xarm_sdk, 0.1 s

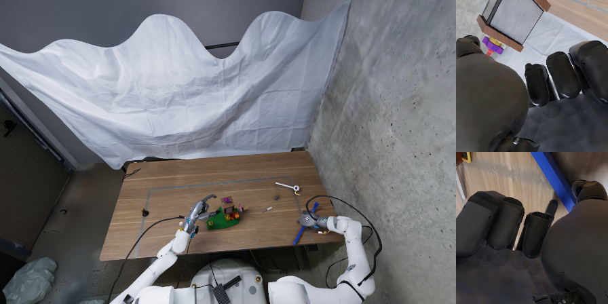R 416 -510 23, 35 -33 -88, -66 -75 2, 27, tips -69 -147 219, -69 -184 220, -31 -144 124, -10 -148 121, 4 -149 111. L 476 28 228, 21 -94 -27, 97 22 -1, 76, tips -63 119 229, -62 209 230, -23 143 133, -4 147 129, 11 154 118. Camera -90 -40 1311, 67 -1 -75, -6 -100 -3
right.set_servo_cartesian([416.0, -510.0, 22.9, 178.9, -28.6, -40.9])
right.set_gripper_position(241)
right.move_thumb(-69.0, -147.4, 219.1)
right.move_index(-68.6, -183.7, 220.3)
right.move_middle(-31.4, -143.9, 124.3)
right.move_ring(-10.0, -148.2, 121.3)
right.move_little(4.3, -149.5, 110.8)
left.set_servo_cartesian([476.1, 27.9, 227.6, -179.0, 74.1, 103.9])
left.set_gripper_position(687)
left.move_thumb(-62.8, 119.1, 228.6)
left.move_index(-62.2, 209.0, 229.6)
left.move_middle(-22.8, 143.2, 133.2)
left.move_ring(-3.5, 147.1, 129.3)
left.move_little(10.6, 154.3, 117.6)

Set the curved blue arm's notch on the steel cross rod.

right.set_servo_cartesian([419.7, -509.1, 17.0, 179.4, -28.7, -41.0])
right.set_gripper_position(244)
right.move_middle(-31.4, -144.0, 124.1)
right.move_ring(-9.9, -148.0, 121.6)
right.move_little(4.2, -149.7, 110.6)
left.set_servo_cartesian([476.1, 27.9, 227.7, -179.3, 74.2, 103.6])
left.set_gripper_position(702)
left.move_thumb(-62.7, 119.4, 228.6)
left.move_index(-62.0, 208.5, 229.6)
left.move_middle(-22.8, 143.3, 133.0)
left.move_little(10.5, 154.5, 117.4)
